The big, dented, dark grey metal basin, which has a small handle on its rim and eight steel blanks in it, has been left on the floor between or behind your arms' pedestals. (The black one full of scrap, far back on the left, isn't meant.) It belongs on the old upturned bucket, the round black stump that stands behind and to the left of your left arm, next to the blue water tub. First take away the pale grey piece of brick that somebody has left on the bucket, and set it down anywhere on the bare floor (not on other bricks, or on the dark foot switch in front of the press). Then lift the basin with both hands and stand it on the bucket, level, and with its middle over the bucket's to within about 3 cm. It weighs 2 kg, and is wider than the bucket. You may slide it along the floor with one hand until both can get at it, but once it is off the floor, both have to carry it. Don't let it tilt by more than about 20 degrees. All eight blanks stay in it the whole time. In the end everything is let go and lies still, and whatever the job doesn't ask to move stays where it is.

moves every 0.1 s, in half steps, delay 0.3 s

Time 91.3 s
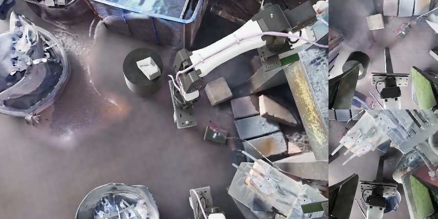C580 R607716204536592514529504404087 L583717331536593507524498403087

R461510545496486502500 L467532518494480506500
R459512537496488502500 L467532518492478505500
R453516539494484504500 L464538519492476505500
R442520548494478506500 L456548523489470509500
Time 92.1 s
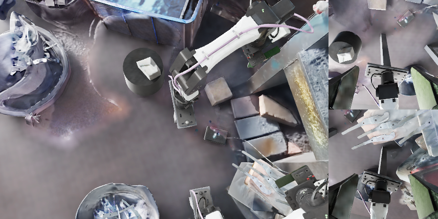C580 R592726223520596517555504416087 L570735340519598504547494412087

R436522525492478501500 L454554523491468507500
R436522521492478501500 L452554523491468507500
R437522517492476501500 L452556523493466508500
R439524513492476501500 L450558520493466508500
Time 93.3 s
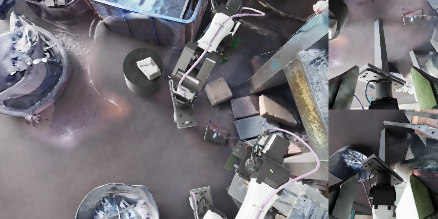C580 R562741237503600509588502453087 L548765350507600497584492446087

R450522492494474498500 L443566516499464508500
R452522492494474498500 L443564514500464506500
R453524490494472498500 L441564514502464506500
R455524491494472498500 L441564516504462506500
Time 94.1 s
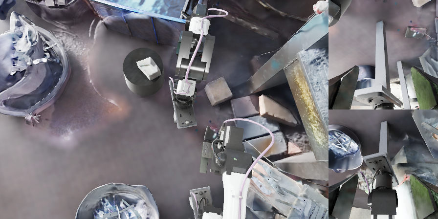C580 R543752238499600503599501489087 L529788355503600499599497484087

R456532499494472498500 L441556512510464507500
R452538500492470497500 L439558513512462507500
R456534501494472498500 L445552510510466507500
R450536504494470496500 L441554510512466507500
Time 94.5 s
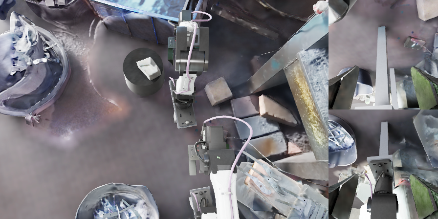C580 R536756239499600502600501505087 L521796356502600503600498499087

R443540508496468496500 L439554513514464507500
R451536506496472496500 L443546510512466507500
R452540504496474496500 L443546510514468507500
R446540504498472496500 L443544512515468509500
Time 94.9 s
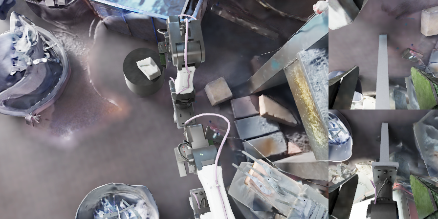C580 R525763240499600499596501528087 L511806357498600509598500520087

R446540502498472496500 L443544508515468509500
R442544500498472496500 L443542508515468509500
R442546498500472498500 L441540510517468509500
R440546496500472496500 L441538510517468509500
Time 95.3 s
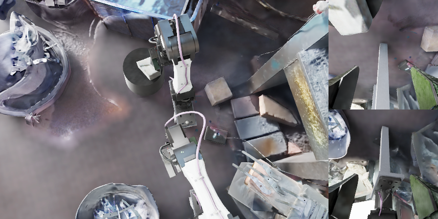C580 R515769242499600499590501544087 L503813358494599514593501536087

R460532495500482496500 L457528507514476507500
R468528496500486496500 L463522507512480507500
R474524494500488496500 L467518506512484507500
R477524490498488496500 L468520502510482507500
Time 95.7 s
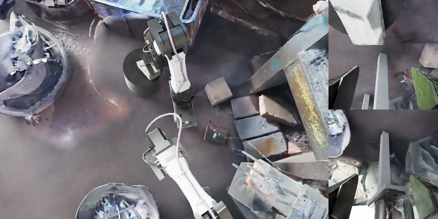C580 R505776241499600499582501557087 L496818358488597520588501548087

R479522486498488496500 L474518496506484504500
R487518489498492496500 L478514496506486504500
R491516489498494494500 L480512497504488504500
R495516488496494494500 L482512495502488502500
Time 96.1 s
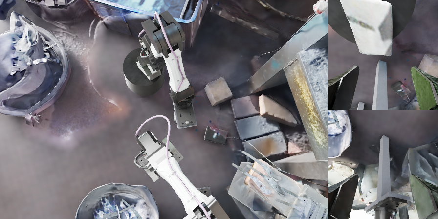C580 R500779241498600500578501563087 L492821359485596524585500553087

R495514488496494494500 L484512493502488502500
R497514488496496494500 L484512493502488502500
R495512490496496494500 L484512493502488502500
R501510490496496494500 L491510491500490500500
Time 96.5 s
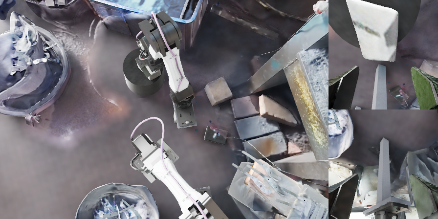C580 R497781240498600501575501566087 L489822360482595527583500556087

R505506490496498494500 L493508489498492500500
R507502492498500494500 L497506490498494500500
R509502493498500494500 L499506490
R509502493496500494500 L499506488
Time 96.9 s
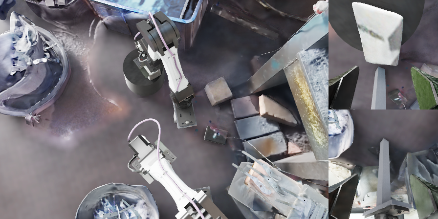C580 R496782240498600501574501568087 L488823360481594528581499558087

R511502491496502494500 L499506488496494500500
R511500491496502494500 L499506488
R511500493496502494500 L499504492
R511500493496500494500 L500502496
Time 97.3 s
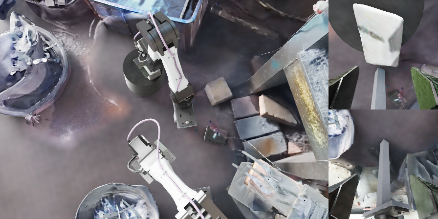C580 R495782240498600501573501568087 L488823360481594528581499559087

R509500491496500496500
R507498492
R504498494
R504498496
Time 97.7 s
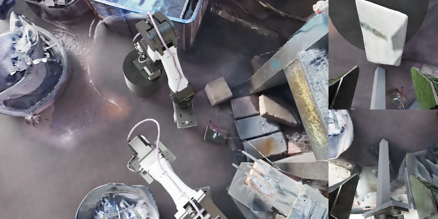C580 R496783240499600501574500568087 L488823359480594526580500561087

R502498498
hold
hold
hold
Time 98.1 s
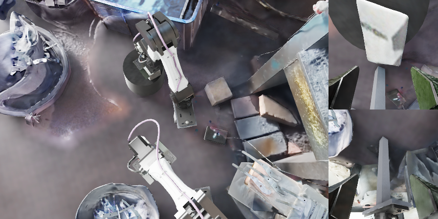C580 R497783239500600499574500568087 L488823359480594526579500561087

hold
L489524513
L478548526500498500500
L476546530
L469540540506498502500
L467538540510498505500
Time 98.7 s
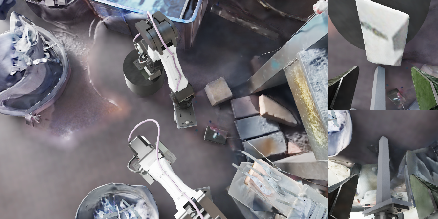C580 R497783239501600499574500568087 L488829359482596523579501561087

L469544538508498505500
L476544530506500502500
L478532530508500503500
L478526530508500505500
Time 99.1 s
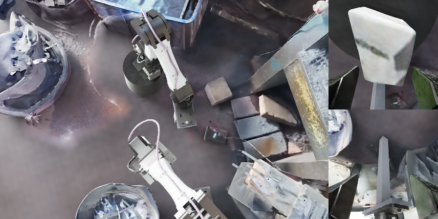C580 R497783239501600499574500568087 L486836362481595523579501561087

L480514525508500505500
L484506521506500502500
L487498517506500502460
L487498517504500502460
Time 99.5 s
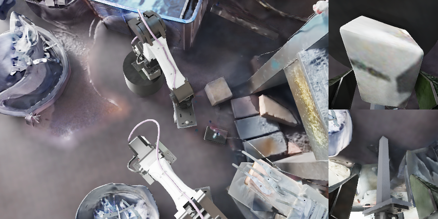C580 R497783239501600499574500568087 L484841363481595524579501562087

L489498515504500502460
L487498515504500502460
L487498515504500502460
L489498515504500502460
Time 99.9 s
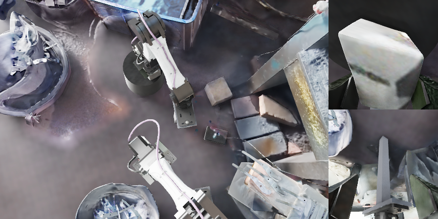C580 R497783239501600499574500568087 L484841364481595524579500562069

L489498515
L489498515
L489498515
L489498515
L489484515
L489472515
L489452513
L489430513
L489432515
L484440525510502505490
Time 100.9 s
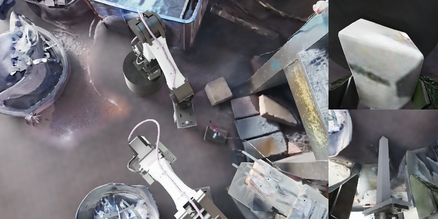C580 R497783239501600499574500568087 L484841363481595524579500562070

L479454535514502507490
L480462533514502507490
L482462533514502507490
L481462535514502507490
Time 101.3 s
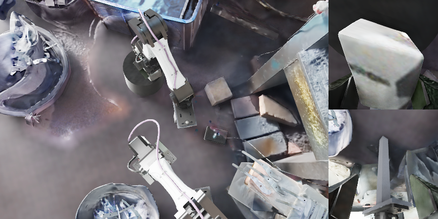C580 R497783239501600499574500568087 L485837361483596520578501562070

L481464535514502507490
L484470531512502507490
L486480523510502505490
L493490514506502502490
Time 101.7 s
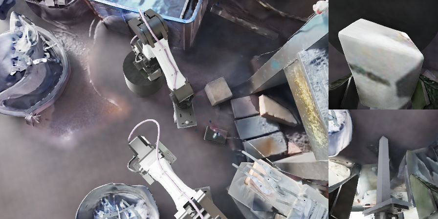C580 R497783239501600499574500568087 L484835362482596521578501562070

L498496506
hold
L498498506
L495498508
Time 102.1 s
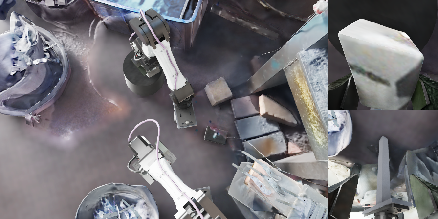C580 R497783239501600499574500568087 L483833364480595524578501562070

L495498508
L495498508
L495498508
L495498508
L498498506
L495498508
R486510495500492500500 L471498492
R475520488500482500500 L446496476
R465530485500474500500 L423496462
R469532490500476500500 L432496469
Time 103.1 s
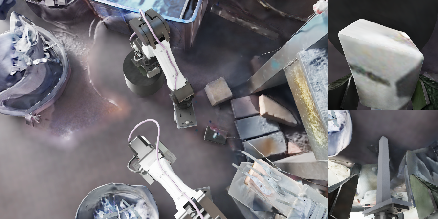C580 R497783239501600499574500568087 L483833364481595525579499561070

R471540492500476500500 L434496473500506504490
R471542492502474500500 L438498477500510502490
R467546489504470498500 L434498473502510498490
R475542490502474498500 L444500474500508498490
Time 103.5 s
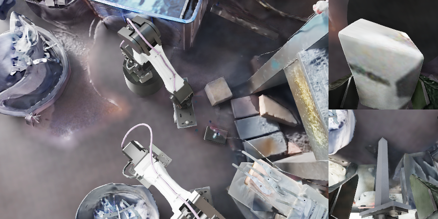C580 R491785236500600500564500577087 L470832356478595524576501565070

R479544492504474496500 L446504466498508498490
R479546492504472496500 L451510464496510494490
R477550488506468494500 L447514462499510492490
R485546491507474492500 L458516469499508492490
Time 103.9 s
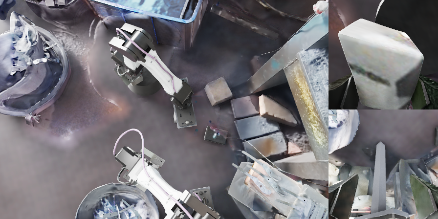C580 R486788235498600501555500583087 L459831352475594525575502566070

R484544495509474493500 L458528467497508492490
R484546495511474493500 L464542465497510488490
R481550493511470493500 L465556461497510484490
R486544495508476495500 L479554464497506484490
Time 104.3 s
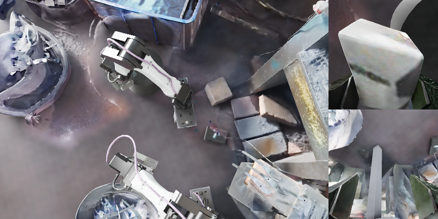C580 R481792232497600504542498591087 L445830346473593526576504565070

R486544495510476495500 L484564467497506486490
R482546497510474495500 L488574473499508486490
R479552490512470495500 L482590477501508486490
R484548493510474495500 L491578481501506486490
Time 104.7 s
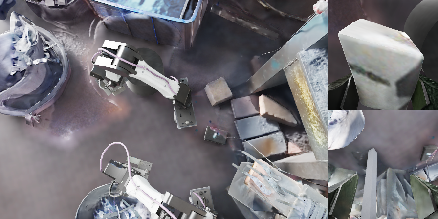C580 R477795230496600507530495595087 L436835339473593524576504565070

R482546495512474497500 L499582484501506486490
R478548496512474497500 L505590492501506488490
R477554490512470497500 L506606496503506488490
R482550493510476497500 L514594499503504488490
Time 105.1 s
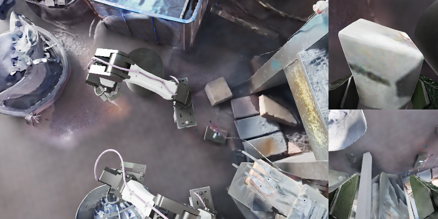C580 R473798228495599509519492598087 L431843336474594524576504565070

R476550496510476499500 L518594497505504488490
R470554496512474501500 L516596501505504490490
R463560491512470501500 L508606505506504494490
R466550495512474503500 L512590507504504494490
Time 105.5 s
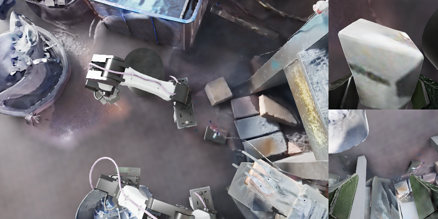C580 R468803225493599511507489599087 L430856334478595523577503564070

R454554497510474507500 L520586505504502494490
R438562499507472513500 L524586506505502492490
R430570495507470515500 L520590505504502494490
R426576495501472518500 L522586506504502494490
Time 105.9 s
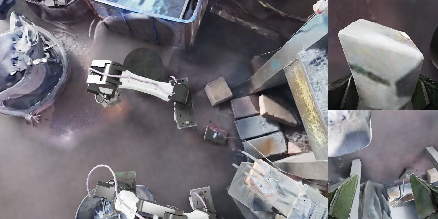C580 R463810222490599513493487599087 L428868334477595523577503564070

R422576494494474522500 L526576504505502492490
R416580496490474525500 L528570504505502492490
R436562495492480521500 L528554504505502492490
R438562495488482523500 L528550504505502492490
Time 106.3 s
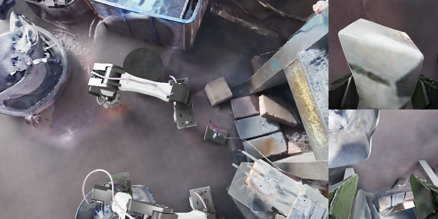C580 R456818221484598512482485597087 L428877334477594523577503564070

R438562497486484525500 L530548504505502492490
R436568501484486525500 L528550504505502492490
R450560502484488521500 L532546502505502490490
R458550503486488521500 L536540503505502490490
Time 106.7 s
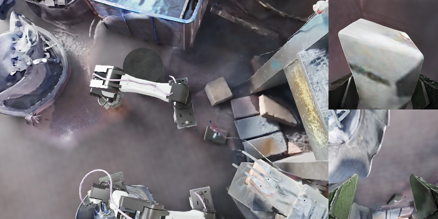C580 R447826220474596505475488596087 L427881334476594523577503564070

R460544501487490519500 L538534501505502490490
R464542499489490519500 L536532503505502490490
R468542500489492517500 L536532503505502490490
R476538498491492513500 L536532503505502490490
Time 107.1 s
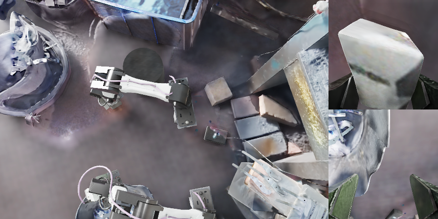C580 R441832221466594498472493596087 L427883334476594524577504564070

R478536500491492513500 L536528501503502490490
R478534500493492514500 L528518500503502492490
R480536501493494512500 L518510501502502494490
R484536501493494512500 L518510501500502494490
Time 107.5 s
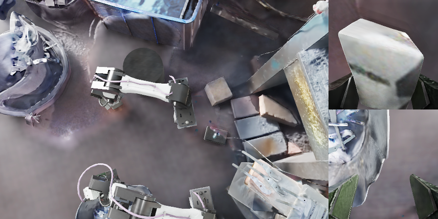C580 R437835221461592492470495595087 L429886334478594525577502564070

R488532499495494510500 L518510501
R492526499495496508500 L518510501
R494524500498496506500 L518510499
R496524500498498506500 L518508499
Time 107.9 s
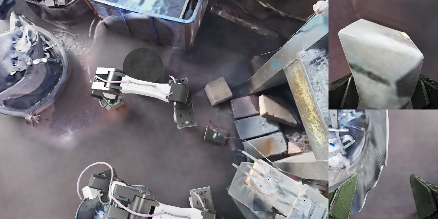C580 R436837221459591490469496595087 L429886334478594525577501564070

R496524500 L518508499
R498522500 L516508499
R498512502 L516508497
R494502502 L516508497
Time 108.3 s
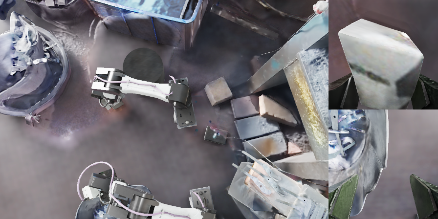C580 R435838220457590489468497595087 L429886334478594526577501564070

R494498502 L516508497
L514508497
L514508497
L514508497
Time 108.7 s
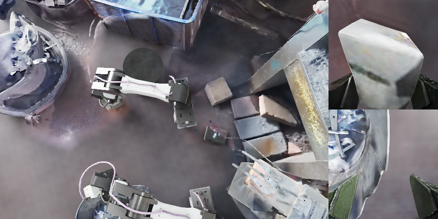C580 R435840221456589488468497595087 L429886334478594526577501564070

L514508497
L514508497
L514508497
L514508497
R486524495 L510504499500500498518
R469548490 L504502498500500498518
R455568485498500498500 L500498500500500500516
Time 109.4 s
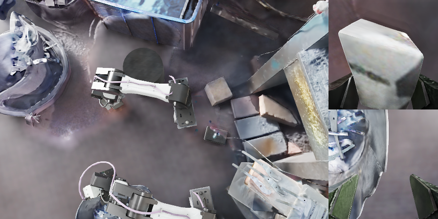C580 R434840221456589488468496595087 L429886334478594526577501563070

R461576479 L501496492
R466578473496502496500 L503496488494498500500
R478568476496504494500 L509474481492498499500
R485560481496506494500 L514452473492498499500
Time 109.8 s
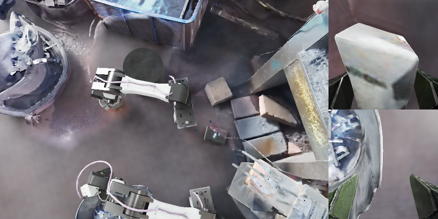C580 R426850221454588488467495594087 L428886336478593529578499563086

R497536486499506492460 L521424465492496497500
R505518488499506492460 L507396466492496501500
R511506489499506492460 L496392472494496502500
R513506493499504492460 L485390481494486502500
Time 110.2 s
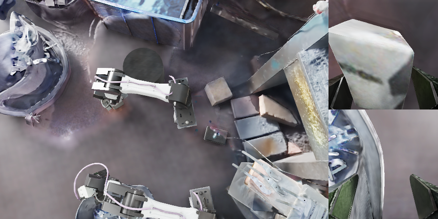C580 R422859219453587487467496594071 L433884334479594529579498562087

R510504497501504492460 L481390487494476500500
R505502508504506496478 L483414487492476499500
R503504510510498499481 L485426489490464495500
R503504510510496499482 L493438489489454491500
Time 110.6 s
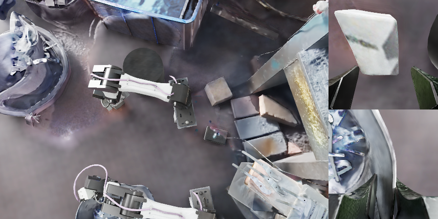C580 R423859215455588483469502595019 L434870333480594529578497563087

R503502512510496499482 L503440486487444485500
R503502514510496499490 L501436490485440483500
R503502512510496499490 L499434492483440483500
R503502512510496499490 L499434492483438485500
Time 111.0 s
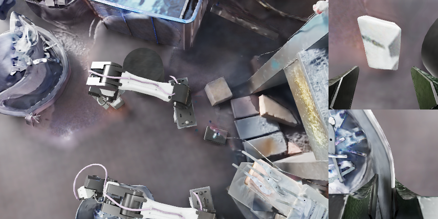C580 R423859215455588483470503595019 L430862335476593527565495576087

R505492510512496499490 L495434492481438485500
R509484509514498501490 L491432491481436485500
R513478519516500501490 L487428491481436487500
R516472531518502501490 L487424491483436487500
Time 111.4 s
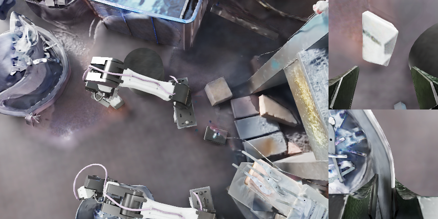C580 R423859215455588484470503595019 L430857338478595521545491589087

R518472557516506501490 L489410491481436489500
R520468584518508499490 L489398489481438489500
R520466606518512499490 L493414485481454491500
R519460624520514501490 L493436481482468495500
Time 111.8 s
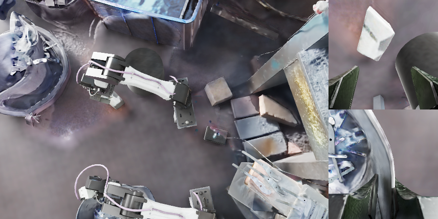C580 R426858216455588485472502596019 L428849340480597514520490597087

R520458642522516502490 L502458476482478497500
R520458658524520502490 L510470473482484495500
R511458643526516502490 L506470474482488497500
R511458649528518502490 L504470474482490499500
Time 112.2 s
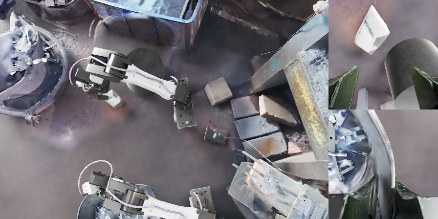C580 R429859221455588484475505597018 L427844341481597512508490599087

R508458657530518502490 L500472478484492501500
R501458644532516502490 L497478482488494503500
R504458659534518503490 L505490484492496501500
R495458642534516505490 L513504487494498498500
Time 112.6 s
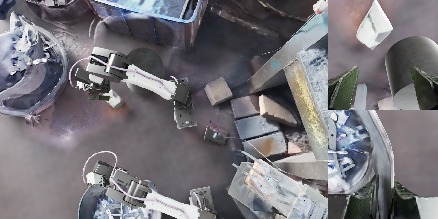C580 R434859230456588484481508598016 L426840340481598506504494600087

R498458656536516505490 L515508491
R493458644536514507490 L506506496
R498460660538516507490 L502506500
R491460648538514507490 L502504500
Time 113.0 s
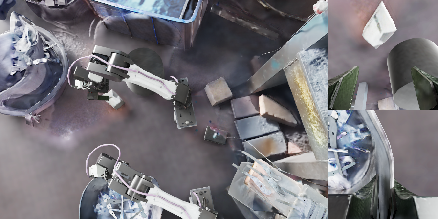C580 R437858236457589485486510598015 L427839338481598503502498600087

R496460662538516507490 L502504500
R489460648537514509490 L502504500
R496462662539516509490 L502504500
R489462648539514511490 L500504502
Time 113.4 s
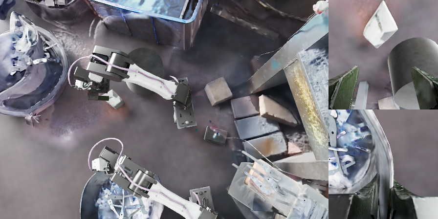C580 R440858242458589486489511599014 L427839338481598503502498600087

R494462662539516509490 L500504502
R487462649539514511490
R482462639539512511490
R489462652539514511490
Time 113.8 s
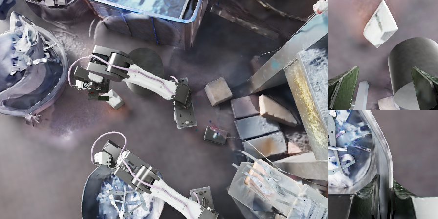C580 R444858249458590487494511599014 L427839338481598503502498600087

R483462643541512511490
R482462637541510511490
R490462656541512511490
R487460649541510511490
